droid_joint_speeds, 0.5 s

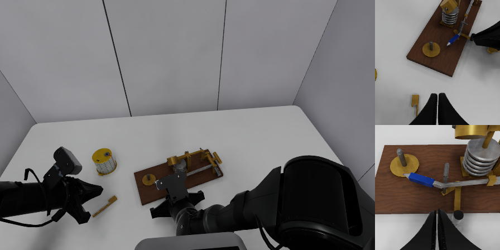R joints 64 118 -50 74 -35 -35, 288 18 52, 73 23 -64, 29 -96 -2, 0. L joints 5 72 -27 -66 40 106, 259 200 150, 46 -55 -70, -77 -64 0, 0. Camera -36 -13 635, 73 -4 -69, -7 -100 -1

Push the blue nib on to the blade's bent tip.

[-0.10, 0.09, -0.05, -0.16, 0.02, 0.09, 1.00, 0.00, 0.00, 0.00, 0.00, 0.00, 0.00, 1.00]
